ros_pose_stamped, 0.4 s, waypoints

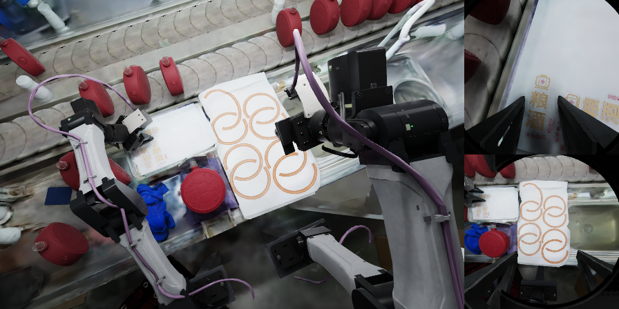R 282 -217 325, 47 2 -88, 3 -100 -1, 90. L 542 163 58, 15 -54 -83, -96 -26 -1, 49. Camera 151 -3 764, 27 -11 -96, -39 -92 0
right_pose: {position: {x: 0.2824, y: -0.2170, z: 0.3250}, orientation: {x: -0.970, y: -0.014, z: -0.242, w: 0.007}}
right_gripper: {position: 0.0896}
left_pose: {position: {x: 0.5421, y: 0.1625, z: 0.0583}, orientation: {x: 0.759, y: -0.582, z: 0.235, w: 0.175}}
left_gripper: {position: 0.0490}

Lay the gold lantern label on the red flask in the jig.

left_pose: {position: {x: 0.5416, y: 0.1668, z: 0.0541}, orientation: {x: 0.765, y: -0.581, z: 0.226, w: 0.161}}
left_gripper: {position: 0.0397}
